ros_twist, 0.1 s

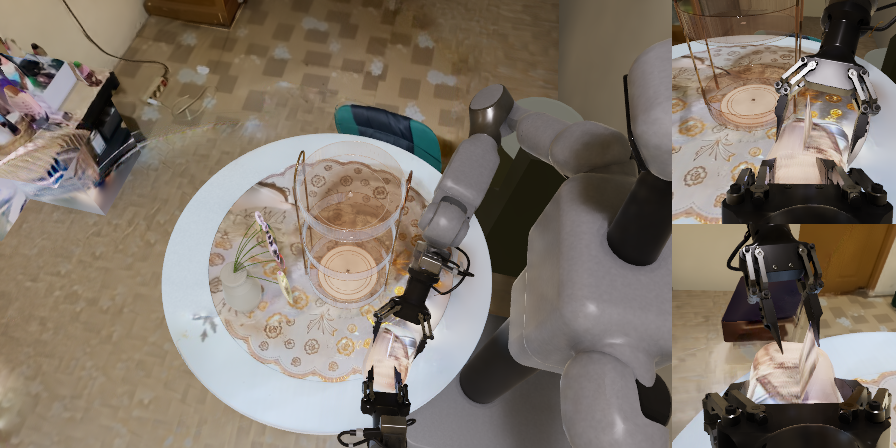R 296 123 105, 16 80 -58, 99 -14 7, 88. L 310 166 126, 14 -81 -57, -99 -17 0, 42. Camera 344 426 1140, 12 -49 -86, -97 -24 0

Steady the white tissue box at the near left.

right_twist: {linear: {x: -0.005, y: 0.003, z: 0.000}, angular: {x: 0.00, y: 0.00, z: 0.00}}
right_gripper: {position: 0.088}
left_twist: {linear: {x: 0.003, y: -0.002, z: -0.011}, angular: {x: 0.00, y: 0.00, z: 0.00}}
left_gripper: {position: 0.040}
